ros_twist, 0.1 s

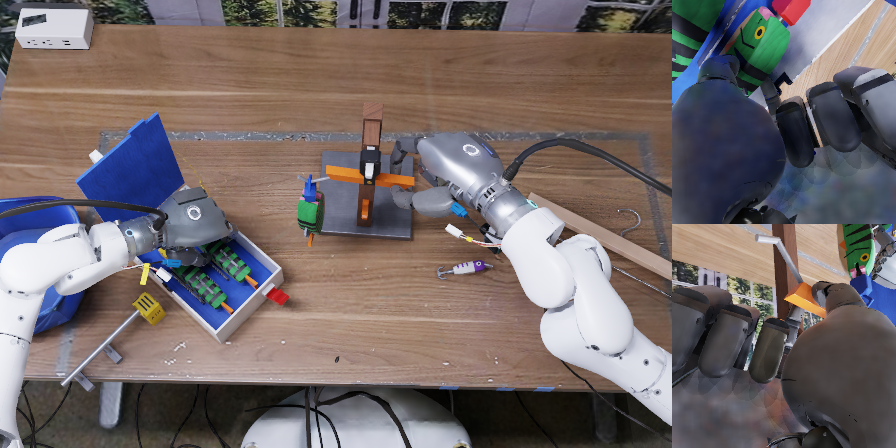R 510 -35 302, 16 45 -88, -99 9 -13, 10, tips -67 -152 223, -66 -169 224, -35 -148 128, -15 -150 123, 1 -156 118. L 512 249 59, 18 3 -98, 74 -67 11, 28, tips -57 152 220, -57 188 220, -27 155 120, -5 155 118, 13 161 109. Camera 53 51 1195, 40 -1 -92, -1 -100 0

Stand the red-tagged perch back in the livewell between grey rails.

right_twist: {linear: {x: 0.000, y: 0.000, z: 0.000}, angular: {x: 0.00, y: 0.00, z: 0.00}}
right_gripper: {position: 0.000}
right_thumb: {thumb_x: 0.000, thumb_y: 0.000, thumb_z: 0.000}
right_index: {index_x: 0.000, index_y: 0.000, index_z: 0.000}
right_middle: {middle_x: 0.000, middle_y: 0.000, middle_z: 0.000}
right_ring: {ring_x: 0.000, ring_y: 0.000, ring_z: 0.000}
right_little: {little_x: 0.000, little_y: 0.000, little_z: 0.000}
left_twist: {linear: {x: -0.001, y: 0.001, z: -0.034}, angular: {x: 0.00, y: 0.00, z: 0.00}}
left_gripper: {position: 0.000}
left_thumb: {thumb_x: 0.000, thumb_y: 0.000, thumb_z: 0.000}
left_index: {index_x: 0.000, index_y: 0.000, index_z: 0.000}
left_middle: {middle_x: 0.000, middle_y: 0.000, middle_z: 0.000}
left_ring: {ring_x: 0.000, ring_y: 0.000, ring_z: 0.000}
left_little: {little_x: 0.000, little_y: 0.000, little_z: 0.000}
